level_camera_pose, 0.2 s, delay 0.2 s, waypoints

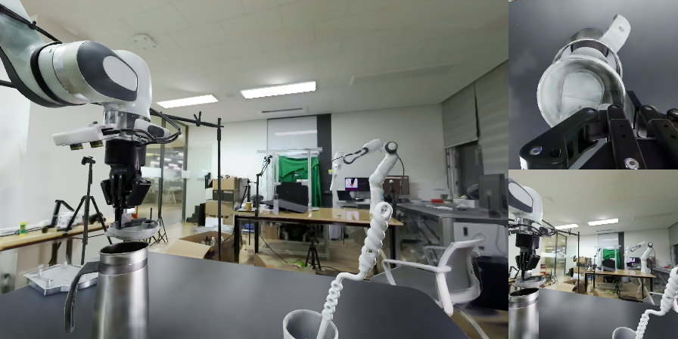R -273 75 434, 0 100 -1, -90 0 43, 7. Camera 352, 0 -7 100, 100 0 0
R432519359500600499410500543007

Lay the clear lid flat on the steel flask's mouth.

R429522356500600500410500544000
